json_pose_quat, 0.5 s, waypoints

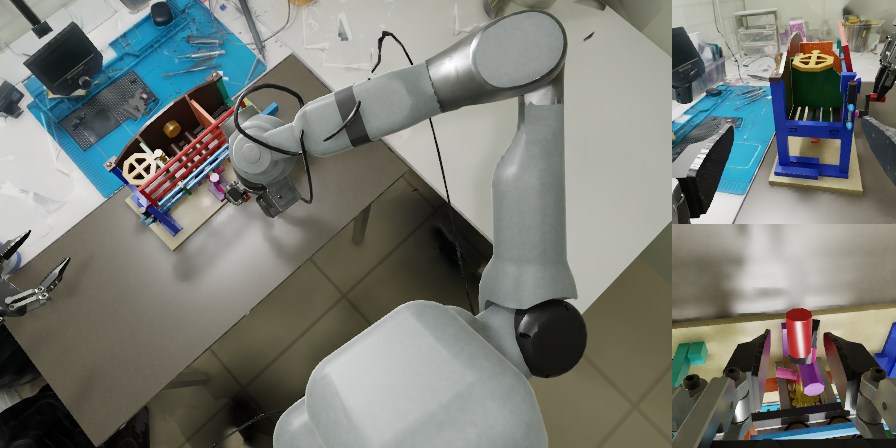R 473 4 100, 26 19 -95, -20 97 14, 38. L 524 329 212, 40 -90 -17, -91 -41 0, 80. Camera 98 34 1074, 22 -14 -96, -55 -84 0
{"right": {"position": [0.473, 0.004, 0.100], "rotation": [0.142, -0.089, 0.982, 0.083], "gripper": 0.038}, "left": {"position": [0.524, 0.329, 0.212], "rotation": [0.349, 0.642, -0.418, 0.540], "gripper": 0.080}}

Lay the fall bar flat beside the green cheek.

{"right": {"position": [0.464, -0.002, 0.134], "rotation": [0.146, -0.091, 0.982, 0.083]}, "left": {"position": [0.525, 0.328, 0.212], "rotation": [0.351, 0.642, -0.416, 0.540], "gripper": 0.081}}
